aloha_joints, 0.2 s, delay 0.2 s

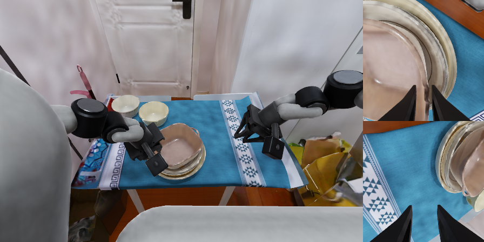R joints -34 76 -41 -127 -36 -43 -43, 395 -114 135, 7 49 -87, 12 86 50, 29. L joints -56 75 -79 -126 -36 -9 -43, 376 142 78, 16 -26 -95, -50 81 -31, 17. Torso joints 560. Base. Camera 63 60 547, 69 0 -72, 1 -100 0
[-0.972, 1.309, -1.376, -2.196, -0.633, -0.165, -0.757, 0.19, -0.586, 1.319, -0.722, -2.215, -0.633, -0.759, -0.744, 0.33, 0.560, 0.000, 0.000, 0.000]

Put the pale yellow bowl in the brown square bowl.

[-1.039, 1.366, -1.314, -2.192, -0.527, -0.275, -0.793, 0.22, -0.586, 1.319, -0.722, -2.215, -0.633, -0.759, -0.744, 0.34, 0.560, 0.000, 0.000, 0.000]
